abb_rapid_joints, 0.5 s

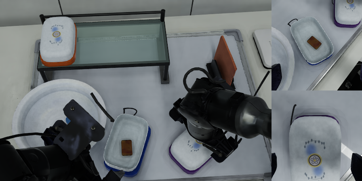R joints 43 102 -62 -18 55 104, 278 -144 83, 16 -18 -97, -79 -61 -2, 95. L joints -49 71 -43 5 33 -7, 205 72 179, 39 -41 -83, -73 -69 0, 100. Camera 2 7 729, 52 -2 -85, -5 -100 -1
T_ROB_R: MoveAbsJ [42.6,102.2,-61.8,-18.4,55.4,103.6], vmax, fine, tool0;
T_ROB_R: g_MoveTo 95.4;
T_ROB_L: MoveAbsJ [-49.2,71.1,-43.4,4.8,32.7,-7.0], vmax, fine, tool0;
T_ROB_L: g_MoveTo 99.9;

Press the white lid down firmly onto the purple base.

T_ROB_R: MoveAbsJ [37.6,100.9,-65.0,-8.6,58.1,91.8], vmax, fine, tool0;
T_ROB_R: g_MoveTo 85.7;
T_ROB_L: g_MoveTo 100.1;
